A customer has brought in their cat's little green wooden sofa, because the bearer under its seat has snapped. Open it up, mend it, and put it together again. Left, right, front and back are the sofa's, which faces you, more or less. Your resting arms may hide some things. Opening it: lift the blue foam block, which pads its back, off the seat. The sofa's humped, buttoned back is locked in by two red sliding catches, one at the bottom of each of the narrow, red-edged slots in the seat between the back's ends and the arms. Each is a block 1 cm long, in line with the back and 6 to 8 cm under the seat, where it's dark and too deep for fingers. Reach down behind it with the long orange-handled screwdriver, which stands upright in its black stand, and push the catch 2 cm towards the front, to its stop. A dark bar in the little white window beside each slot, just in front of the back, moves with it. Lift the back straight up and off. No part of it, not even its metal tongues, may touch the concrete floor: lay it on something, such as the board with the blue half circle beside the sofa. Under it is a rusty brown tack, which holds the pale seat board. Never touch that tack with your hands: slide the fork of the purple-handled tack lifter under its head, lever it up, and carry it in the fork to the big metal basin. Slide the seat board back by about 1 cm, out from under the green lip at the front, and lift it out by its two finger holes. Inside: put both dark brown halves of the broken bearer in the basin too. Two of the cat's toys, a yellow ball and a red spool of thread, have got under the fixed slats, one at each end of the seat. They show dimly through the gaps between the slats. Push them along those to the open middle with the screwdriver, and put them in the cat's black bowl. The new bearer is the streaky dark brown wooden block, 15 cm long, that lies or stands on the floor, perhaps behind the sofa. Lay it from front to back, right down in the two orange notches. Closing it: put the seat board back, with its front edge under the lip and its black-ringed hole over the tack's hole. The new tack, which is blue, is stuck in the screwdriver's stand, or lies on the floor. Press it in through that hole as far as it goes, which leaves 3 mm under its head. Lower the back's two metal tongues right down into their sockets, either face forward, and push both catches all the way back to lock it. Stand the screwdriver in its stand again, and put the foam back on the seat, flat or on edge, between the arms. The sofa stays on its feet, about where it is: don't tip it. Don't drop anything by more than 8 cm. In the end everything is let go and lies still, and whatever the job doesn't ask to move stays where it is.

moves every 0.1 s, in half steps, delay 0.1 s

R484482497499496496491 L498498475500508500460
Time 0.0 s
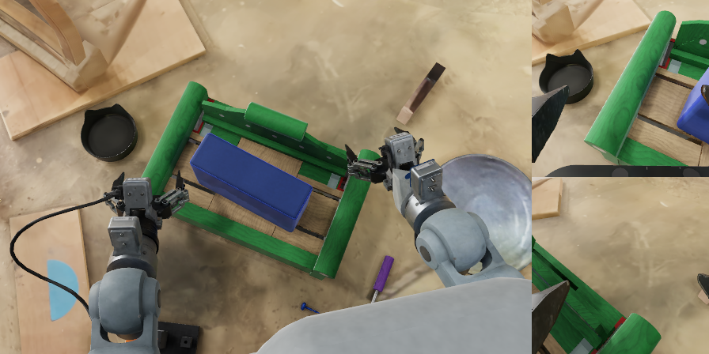C574 R545748343473558577595500533102e605691204 L443745326497556583600500504102e449694172

R468464495497494491491 L498496453498516502460
R431438488498482489493 L490492415495528503460
R402428479494472489500 L492484391498538502476e400394418
R381434469493462491500e623466669 L484488369495542505488e397370417
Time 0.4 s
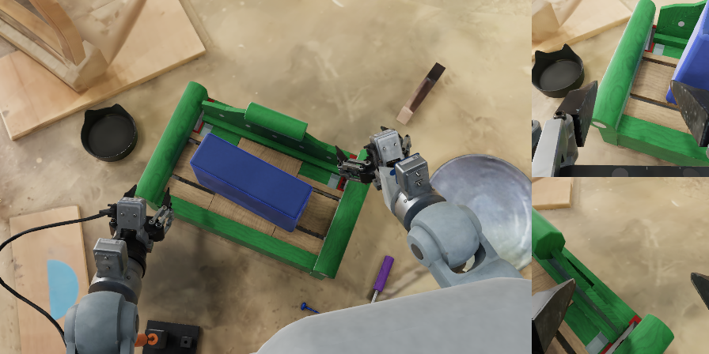C574 R536741340471563572591495541093e608691212 L443744314511557582599499487056e439684164

R370446463493456493500 L487490362493546505500
R372470452490448488500e594422745 L488490360493546505500
R365476448489446494500e534428725 L484492359493544505500
R380484457493450495500 L484494359493544505500
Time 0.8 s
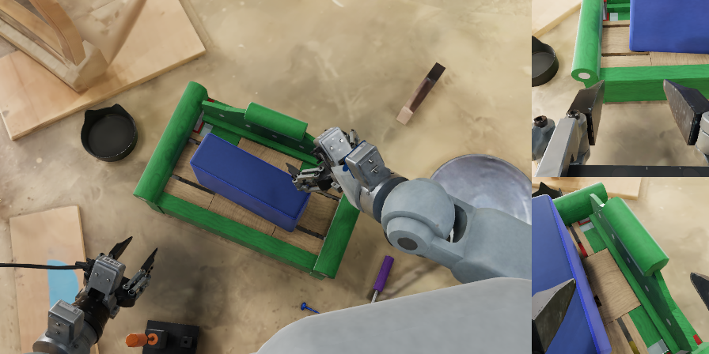C574 R510733331454570554573497568093e626681251 L442740286536559572589501455049e422658150

R391490461493454495500 L482494359493544505500
R420496470492466497500e468450624 L482496367493542505500
R446494485496478497500e473462587 L481496377493538505500
R477500492498490498500 L485496412493528503500
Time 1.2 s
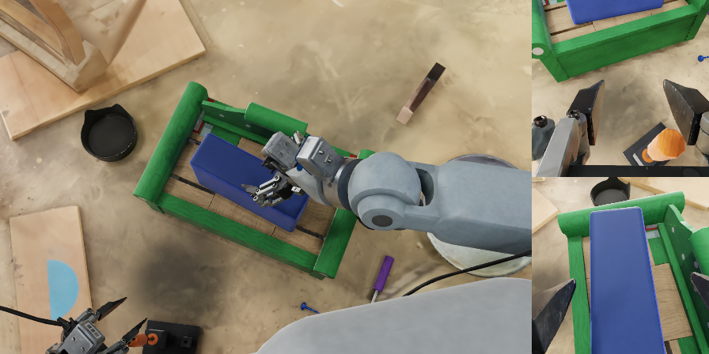C574 R490731323442574535551500586093e623671280 L441738259556562555570501428049e417639146

R490500498 L488500439495518503500
Re499484518 L495500473500508502500
Re499484516 L495502491
R504500503
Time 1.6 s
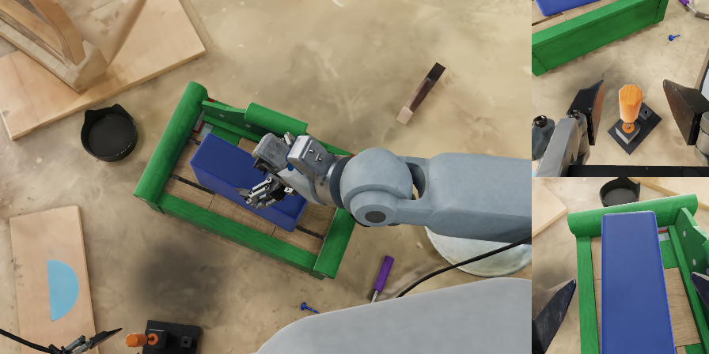C574 R487730322442574532549500587093e621668286 L439737248561564547561500421049e415632146

R504502503
hold
hold
hold
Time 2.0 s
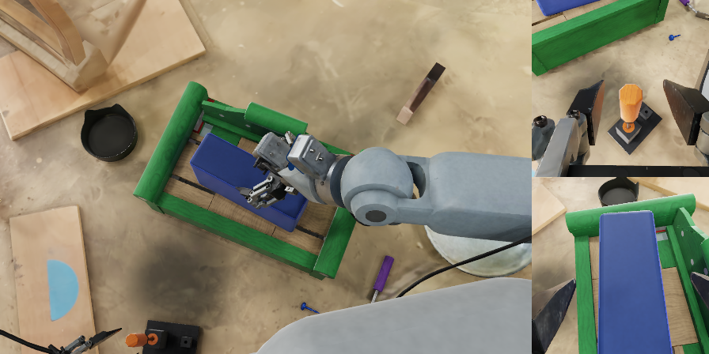C574 R488731322442575533549500587093e622667286 L439737248560564547561500421049e415632146

hold
hold
hold
R500516498
R503534496
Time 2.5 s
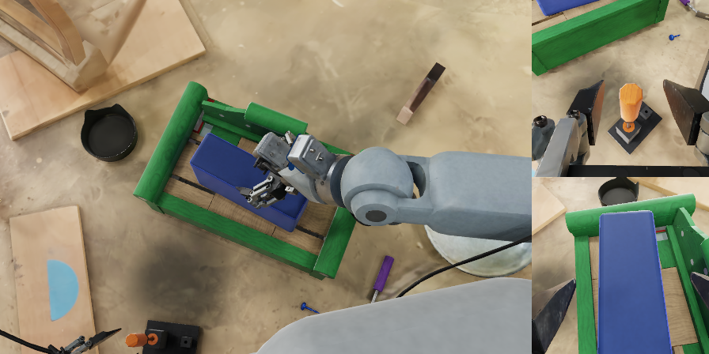C574 R488731322442574533549500587093e622667287 L439737248560564547561500421049e415632146

R503550494e496490513
R501556494e492488521
R502556498
R498556498
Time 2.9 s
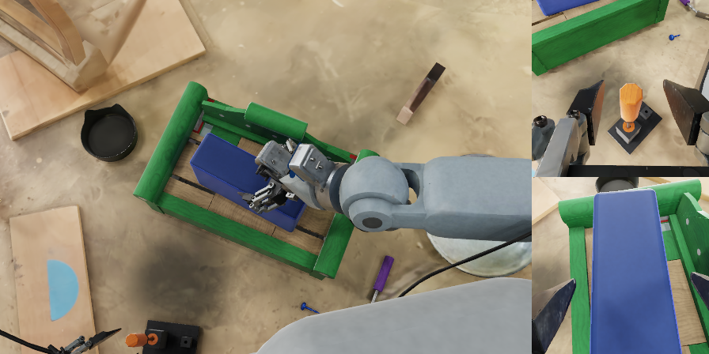C574 R488740322442574533549500587093e621666288 L439737248560564547561500421049e415632146

R498548498
R499542496e488500512
R498522498e491494515
R498506500
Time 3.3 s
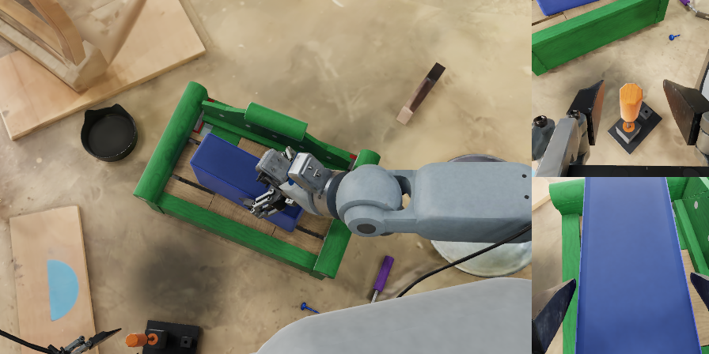C574 R488749322442575533549500587093e619667289 L439737248560564547561500421049e415632146

hold
hold
hold
R498500498500500500468
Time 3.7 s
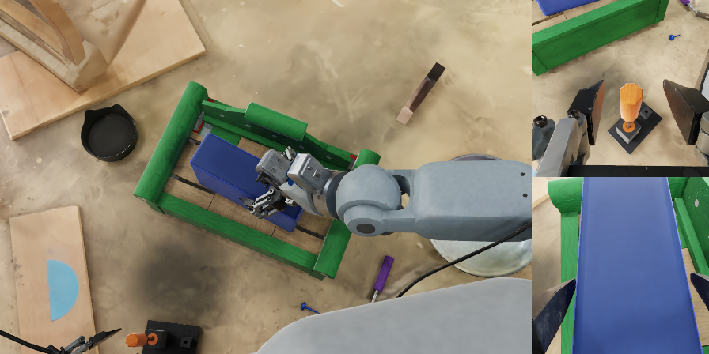C574 R488750322442575533549500587093e619667290 L439737248560564547561500421049e415632146

R498500500500500500468
R498500498500500500477
R498500500500500500491
R500500500500500500491
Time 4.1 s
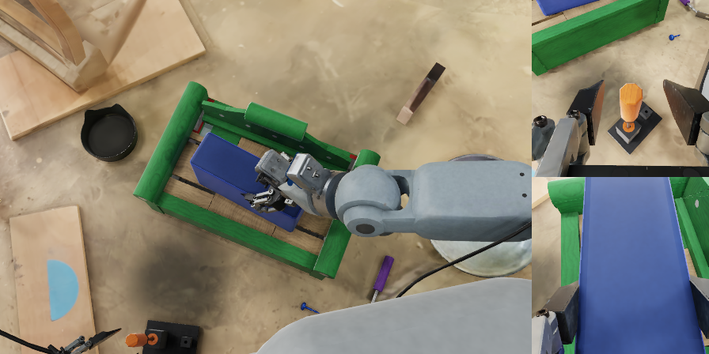C574 R488750322442575533549500587070e619666290 L439737248560564547561500421049e415632146

R500500500500500500492
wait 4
R500478500
R500454500
R499416506
R496390513
R492378545501502504490e508440534
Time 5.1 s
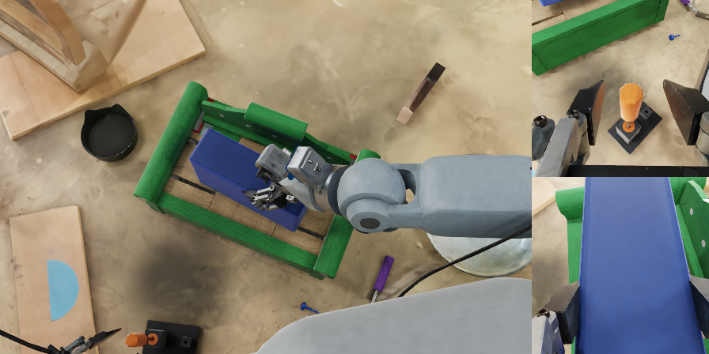C574 R489740322443576532549501587070e620663291 L439737248560564547561500421049e415632146

R491380574497506506490e503432543
R499386601499508504490
R500392606497508504490
R508410619500500502490
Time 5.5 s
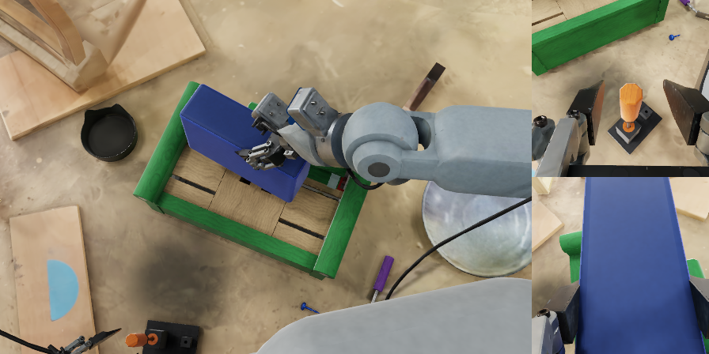C574 R487718335442576530552506585069e621651298 L439737248560564547561500421049e415632146

R512422630504492501490e493406543
R535474640509488493490e494412535
R553516641514484490490
R567554627510496492490
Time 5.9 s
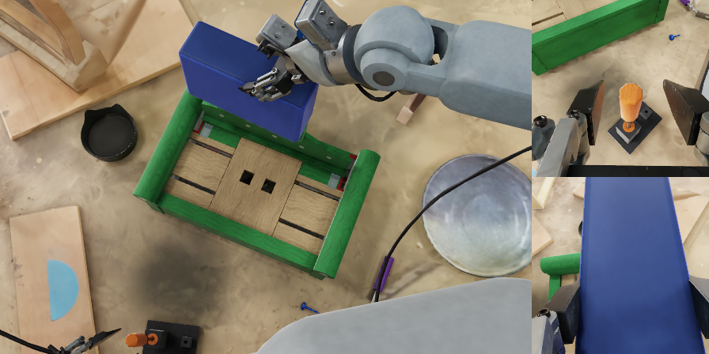C574 R490707358440575527544502590069e619638305 L439737248560564547561500421049e415632146

R571562618509506495490
R564580598507510497490e488500508
R556596587505512497490e480512513
R541614566500512498490
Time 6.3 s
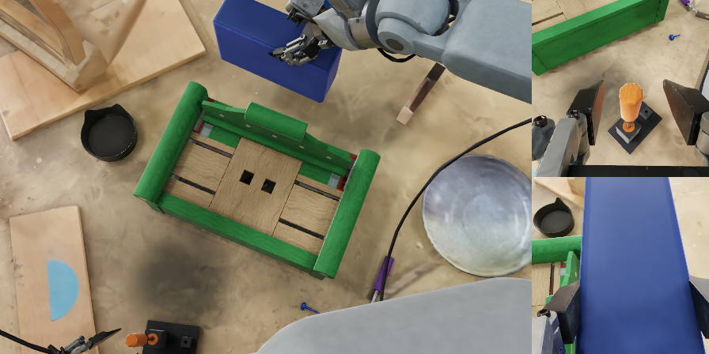C574 R502721380443575533546496589069e617638307 L439737248560564547561500421049e415632146

R531624556498512502490
R521636540496512501490
R516636537496512501490
R511626528498508502490
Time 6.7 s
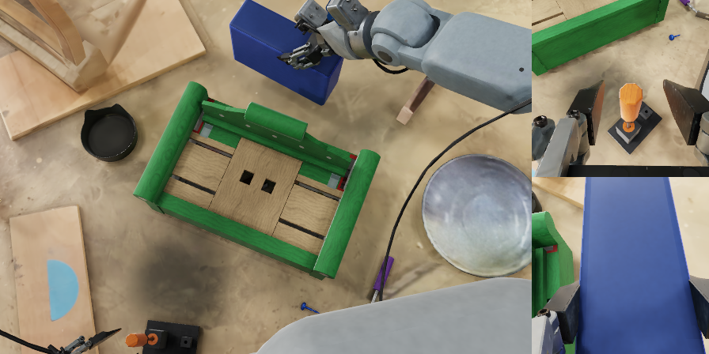C574 R506746390444575536553498585069e608648309 L439737248560564547561500421049e415632146

R514618525498508500490
R515600517498506500490e453564490
R510582510e460558487
R510560510
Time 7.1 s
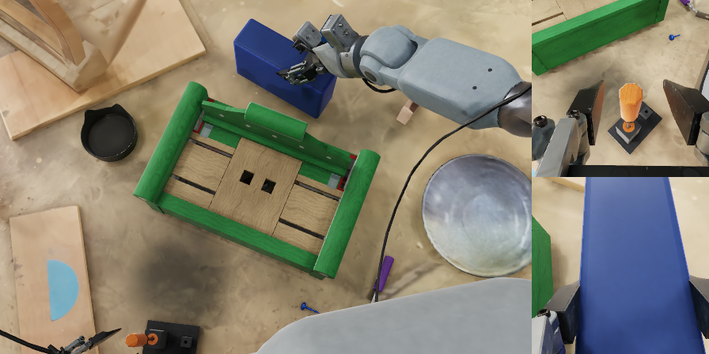C574 R507769392445575536555500583069e597660309 L439737248560564547561500421049e415632146

R508546510
R507522509
R505506505
R504502503
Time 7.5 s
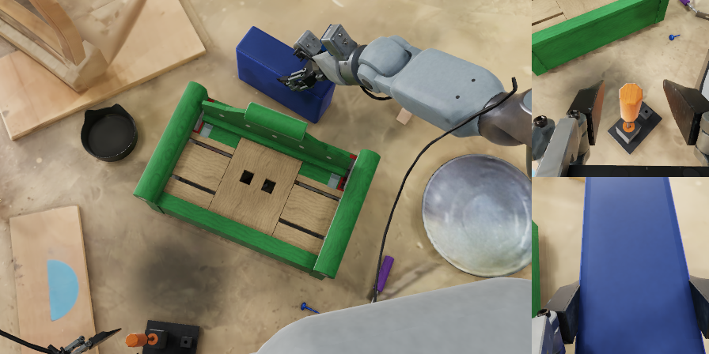C574 R507776393445575537556501583069e592666308 L439737248560564547561500421049e415632146

R504502503
R504502503
R504502503
R504502503
R504502503
R504500503
R504500503
R504500503
R504500503
R504500503
R504500503502500498524
R504500503502500498524
R502500500500500500518
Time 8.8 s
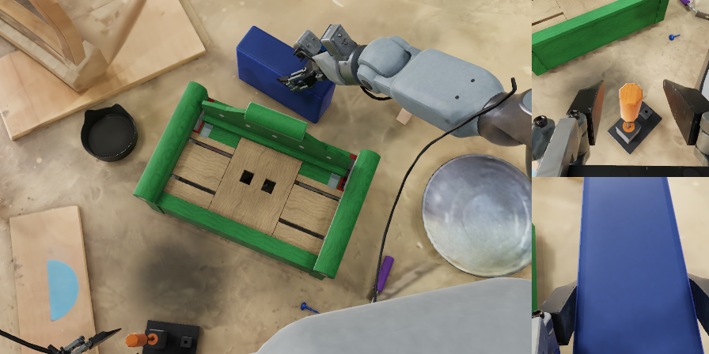C574 R507777394445575538556499583080e592666308 L439737248560564547561500421049e415632146

R500500498500500500506
hold
hold
hold
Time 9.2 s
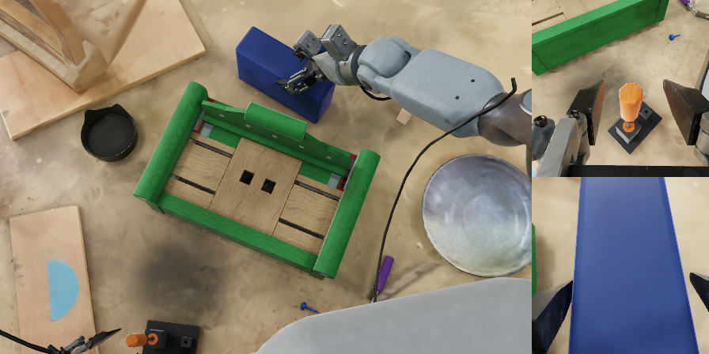C574 R507776394445575538556499583092e593665308 L439737248560564547561500421049e415633146

hold
R500482500 L504516503
R500462502 L507534507500500498500
R497434506 L508546510
R491418505 L508552512500498498500
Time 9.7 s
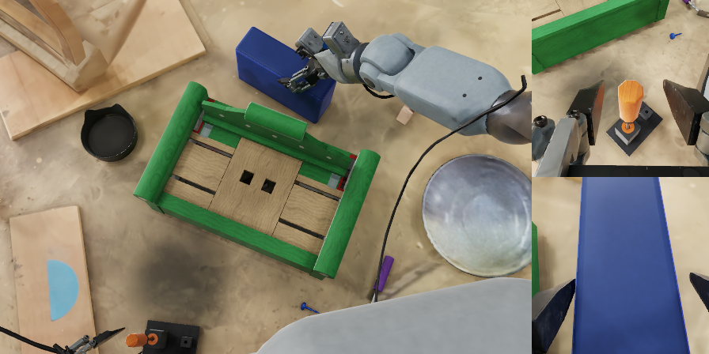C574 R509772394446575537556499583092e596663308 L440742249561564548562500421049e415636147

R489428502 L508552510
R488446500 L509550508
R492472499 L507542507
R496488501 L507536507
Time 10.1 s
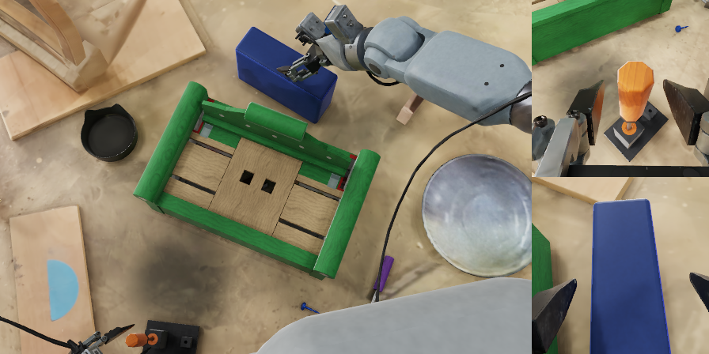C574 R508761394446575538556499583092e601657309 L441752250561563548563499422049e413643150

R498496502 L503520507
L499506504
hold
hold
